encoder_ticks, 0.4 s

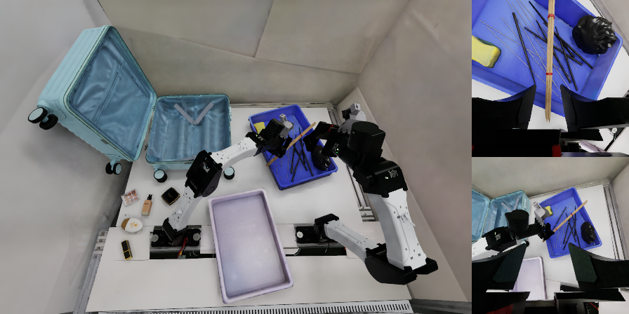R joints 17 52 80 -52 6 21, 246 -235 367, 90 17 -41, 5 -95 -29, 95. L joints -51 129 112 -24 4 -9, 371 -162 118, 43 -61 -66, -72 -67 16, 55. Camera -167 58 946, 52 -1 -86, -2 -100 0
2240,2641,2963,1451,2113,2292,95,1473,3519,3322,1775,2089,1947,55

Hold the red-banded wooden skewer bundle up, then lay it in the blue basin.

2240,2641,2963,1451,2113,2292,95,1470,3518,3326,1799,2087,1957,55
